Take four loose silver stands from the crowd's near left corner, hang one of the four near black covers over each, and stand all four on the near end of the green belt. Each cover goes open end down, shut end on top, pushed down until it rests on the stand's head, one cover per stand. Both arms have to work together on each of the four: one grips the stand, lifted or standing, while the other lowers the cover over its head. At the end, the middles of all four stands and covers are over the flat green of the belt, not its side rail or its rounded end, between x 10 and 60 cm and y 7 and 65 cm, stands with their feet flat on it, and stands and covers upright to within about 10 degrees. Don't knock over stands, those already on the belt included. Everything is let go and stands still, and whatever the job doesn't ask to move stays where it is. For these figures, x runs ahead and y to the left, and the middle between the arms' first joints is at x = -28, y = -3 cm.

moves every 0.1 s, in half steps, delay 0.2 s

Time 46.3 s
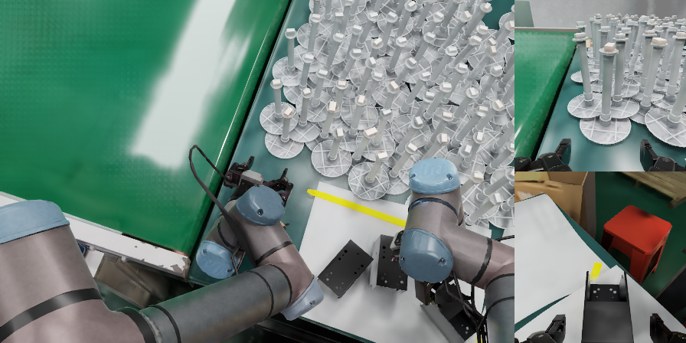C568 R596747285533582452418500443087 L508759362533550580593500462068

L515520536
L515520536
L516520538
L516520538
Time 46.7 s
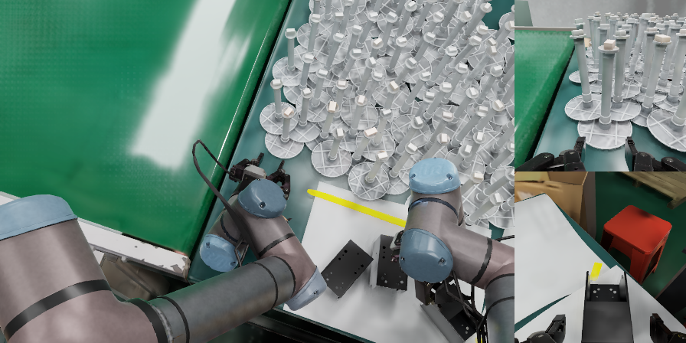C568 R596747285533582452418500443087 L509761365533550580592500462044

L516520538
L516522538
L516522538
L516522538
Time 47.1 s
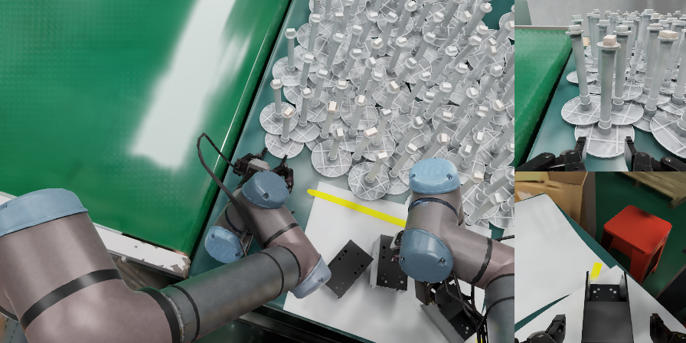C568 R596747285533582452418500443087 L511764370533550580592500462044

L518520538
L518520538
L516520538
L516518540
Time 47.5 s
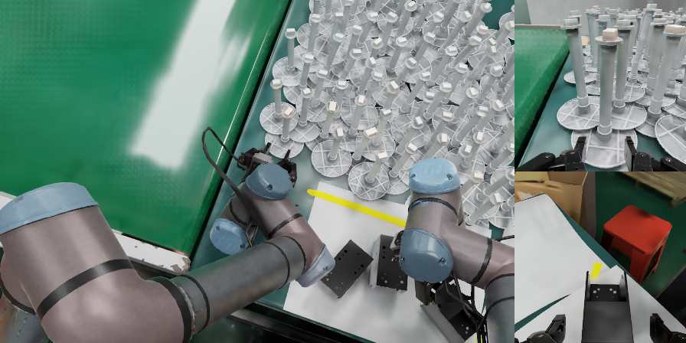C568 R596747285533582452418500443087 L513766374533550580592500462044

L514516540
L514514540
L514512540
L514510538
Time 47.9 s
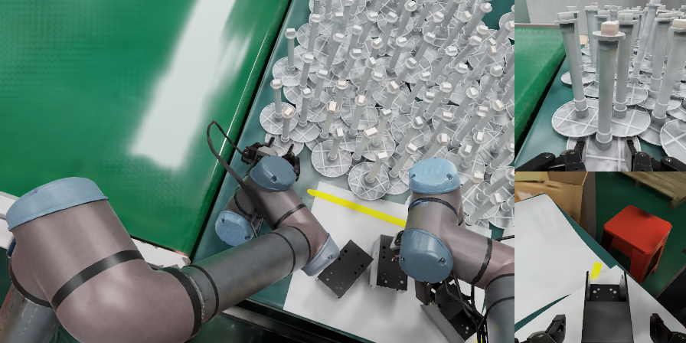C568 R596747285533582452418500443087 L516768379533550580592500462044

L511506533
L508504525
L505504518
L501502510
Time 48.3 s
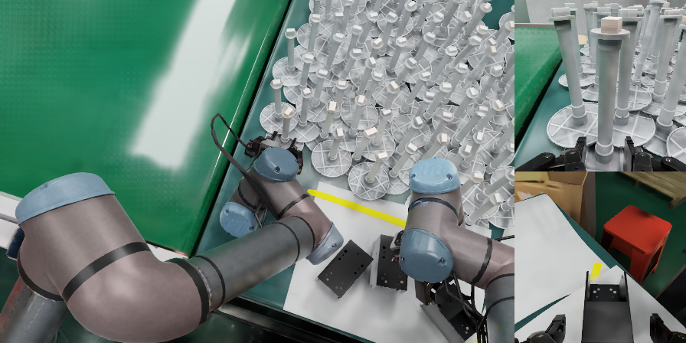C568 R596747285533582452418500443087 L517769383533550580592500462044

R500504500 L501502506500500500460
R500508500 L501502504500500500460
R502518498 L500500502500500500460
R503526495
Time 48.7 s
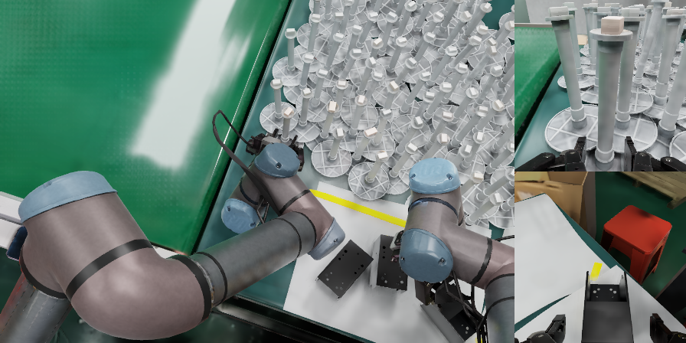C568 R596747285533582452418500443087 L518769385533550580592500462044

R505534493 L498500500500500500468
R505540491 L498500500500500500479
R506542489 L498500500498500500479
R506544489 L500498500496500501479
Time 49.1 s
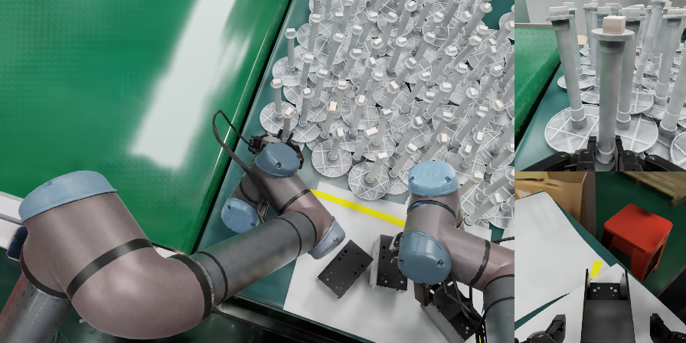C568 R596749285533582453418500443087 L518770385533550580592500462021

R506544489 L500496498492500503490
R508544489 L500492498487500506490
R508544489 L500490498483500507490
R508542487 L500488500481500507490
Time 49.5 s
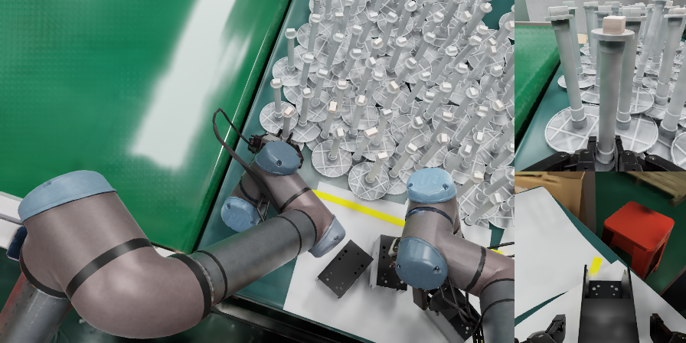C568 R596754283533582453418500443087 L518769385533552579592500461021

R506536489 L500488500479500509490
R505528491 L500488500479500509490
R503518493 L499488494481500507490
R503512495 L496490488485500506490
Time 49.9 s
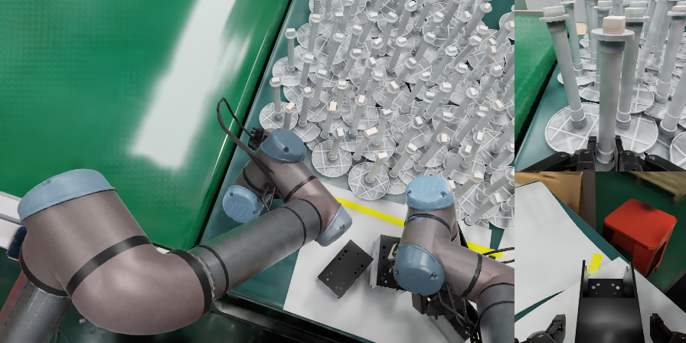C568 R597759282533582453418500443087 L518768385531559575592500461021

R502506498 L493494479488498504490
R502504498 L490496471492498503490
R502502498500500500460 L487496466
R502502500500500500460 L488494459
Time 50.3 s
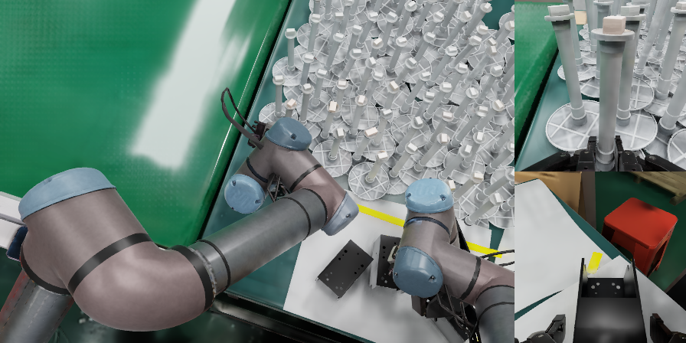C568 R598761282533582453418500443087 L517767384529565570592500462021

R500500500500500500460 L486494458
L486494458
R500500500500500500460 L486494458
R500500500500500500460 L486494458
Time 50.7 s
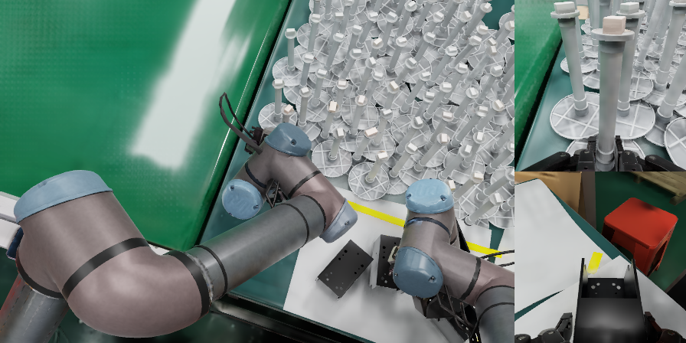C568 R598761281533582453418500443069 L515768379528566569593500462021

R500500500500500500460 L491494467
R500496500500500500460 L491492469504500497490
R500492500 L492490471
R500492500 L494490477
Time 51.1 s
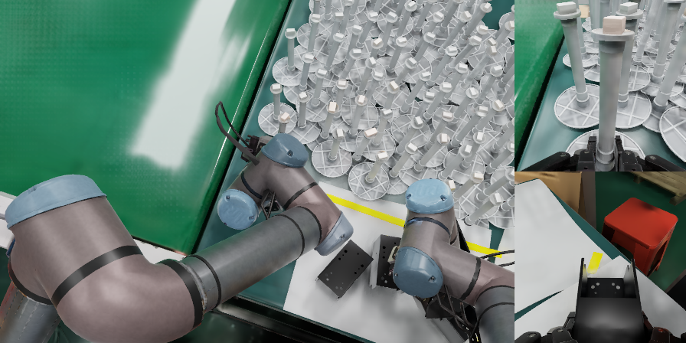C568 R598761281533582453418500443064 L513767374528566569593500462021

R500482500 L495482482508502497490
R500474502 L498474486513502494490
R500466502 L499466490517500493490
R500460502 L501458492521500491490
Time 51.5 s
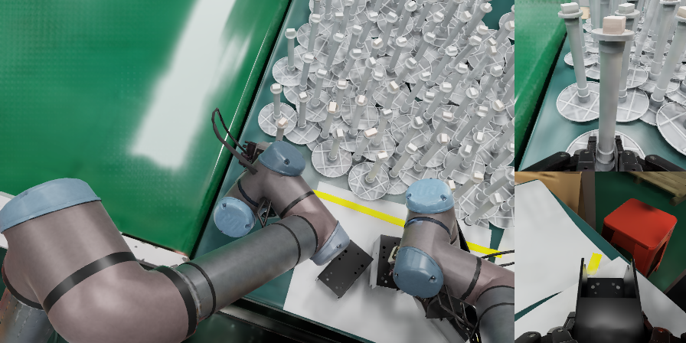C568 R598760281533582452418500443064 L512767372529565570593500462021

R500456502 L501454494523500491490
R500454502 L501452494525500490490
R500460502 L501456496523500491490
R500466502 L501462496519500491490
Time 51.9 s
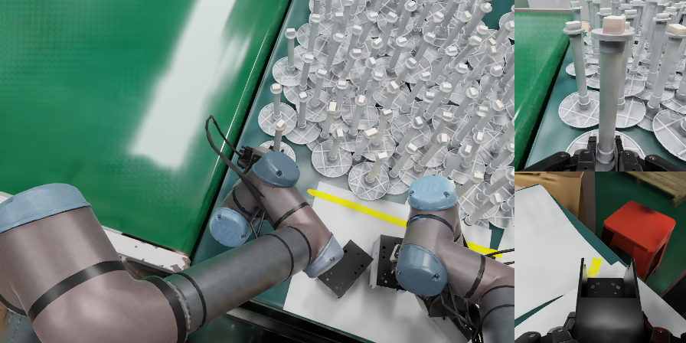C568 R598756281533582452418500443064 L512763371531559575592500462021

R500476502 L502472498513500494490
R500484502 L502482498508500497490
R500490502 L502488500
R500494502 L502492500
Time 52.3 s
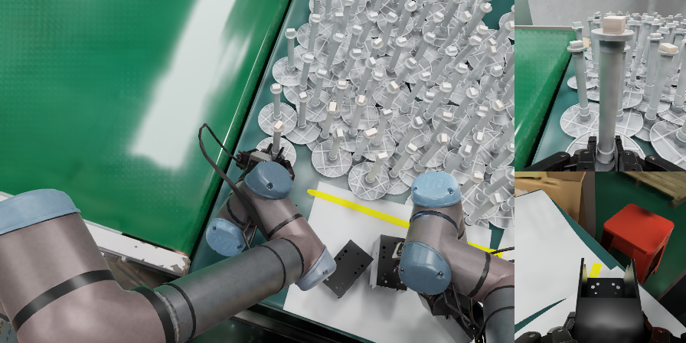C568 R598752281533582452418500443064 L511758370532552579593500462021

R500496502 L502494500
L504494499
L504494499
L502496498
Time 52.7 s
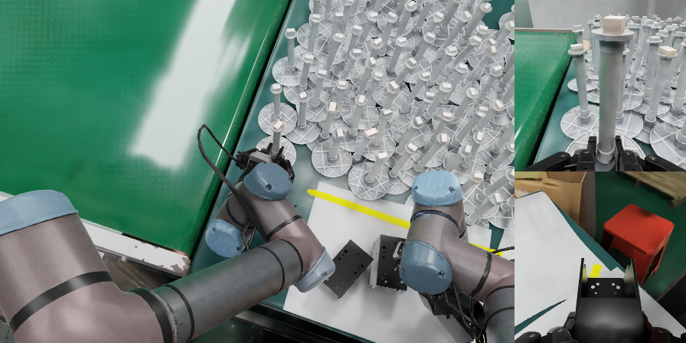C568 R598751281533582452418500443064 L511758370533551580593500462021

hold
hold
hold
hold
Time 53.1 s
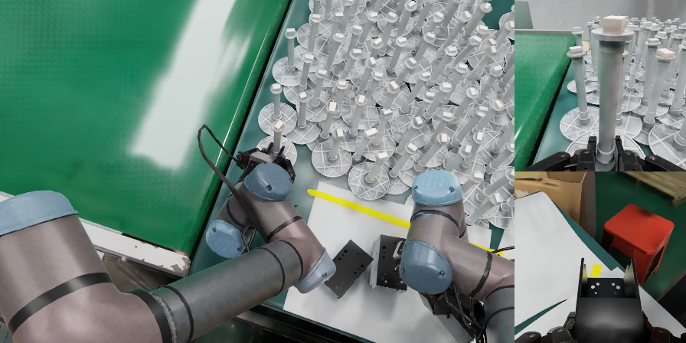C568 R598751282533582453418500443064 L512757370533550580592500462021

hold
L489502510
L459506536
L412510574498498500490
L351514613496494501490
L293516644496492501490
L324514619496494501490
L284514627496492501490
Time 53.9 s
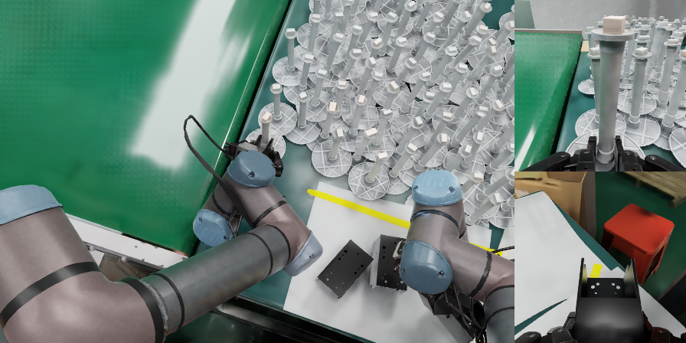C568 R598751282533582453418500443064 L503758377532551580593500463021

L250512626498492500490
L294510599498494500490
L262506598500494500490
L248504586502494500490
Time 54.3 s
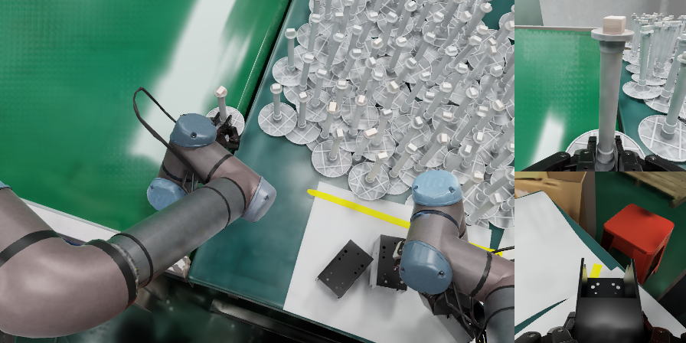C568 R598751281533582453418500443064 L477759393529552580594500466021

L297502564
L292500555504494499490
L310500542504496499490
L341500532
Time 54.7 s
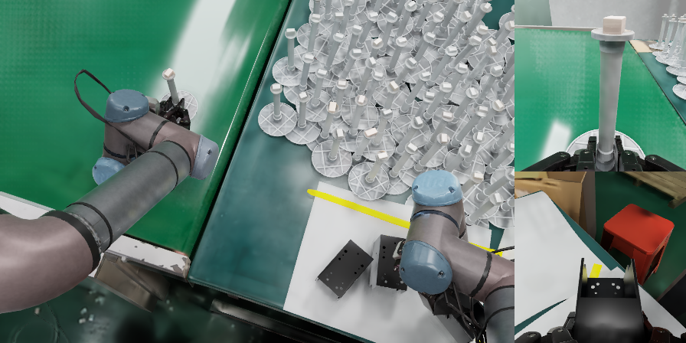C568 R598751281533582453418500443063 L450759404528552581595500468021

L386500521
L429502511
L462502506
L480502503
